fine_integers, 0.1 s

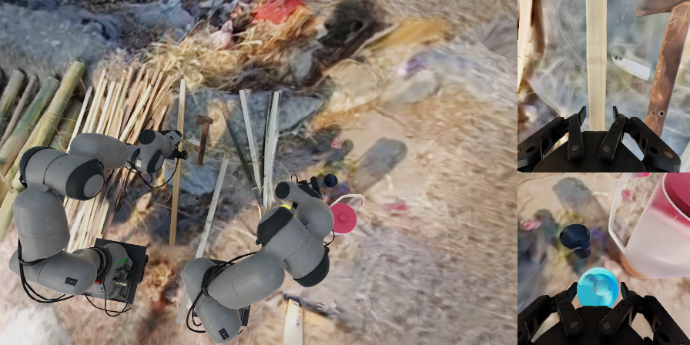R 446 -588 105, 14 -48 -87, -94 -35 4, 89. L 532 120 93, 7 -7 -100, 16 -98 8, 61. Camera 201 -361 1450, 23 4 -97, 17 -98 0
44614,-58770,10547,22733,-15542,5718,8920,53172,11971,9304,30522,2429,929,6069

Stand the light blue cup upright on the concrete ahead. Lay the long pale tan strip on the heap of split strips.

44619,-58832,10543,22656,-15514,5764,8920,53438,12275,9304,30542,2367,1222,6023
